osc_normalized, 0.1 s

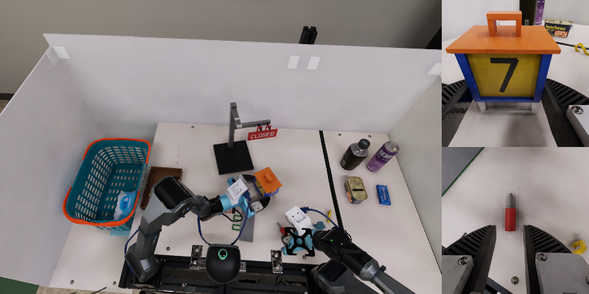R 130 -194 50, 33 24 -91, 58 -81 0, 33. L 296 -91 50, 49 -83 -25, -86 -51 -1, 80. Camera -142 44 952, 57 2 -82, 6 -100 1

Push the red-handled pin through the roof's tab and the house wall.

[0.005, 0.008, -0.021, 0.003, -0.002, -0.006, 0.30, 0.000, 0.000, 0.000, 0.000, 0.000, 0.000, 0.20]
